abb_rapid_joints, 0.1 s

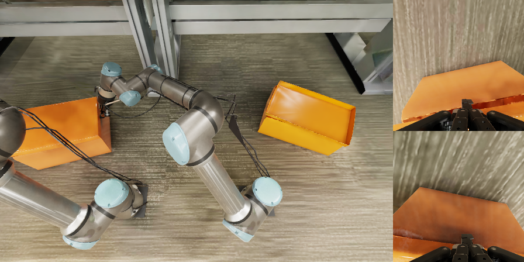R joints 136 -46 61 -119 -64 -67, 401 462 177, -16 48 -86, -90 -43 -7, 0. L joints 148 -58 67 -84 -104 147, 288 888 199, 7 -34 -94, 100 5 6, 0. Camera -185 -36 998, 51 1 -86, -1 -100 -1
T_ROB_R: MoveAbsJ [135.7,-46.2,60.6,-119.4,-63.7,-67.4], vmax, fine, tool0;
T_ROB_R: g_MoveTo 0.3;
T_ROB_L: MoveAbsJ [147.5,-58.3,67.0,-83.6,-104.0,147.1], vmax, fine, tool0;
T_ROB_L: g_MoveTo 0.1;

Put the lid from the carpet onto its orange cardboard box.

T_ROB_R: MoveAbsJ [135.6,-44.8,57.8,-116.2,-63.3,-68.0], vmax, fine, tool0;
T_ROB_R: g_MoveTo 0.0;
T_ROB_L: MoveAbsJ [147.0,-56.7,65.7,-82.1,-103.9,146.5], vmax, fine, tool0;
T_ROB_L: g_MoveTo 0.0;
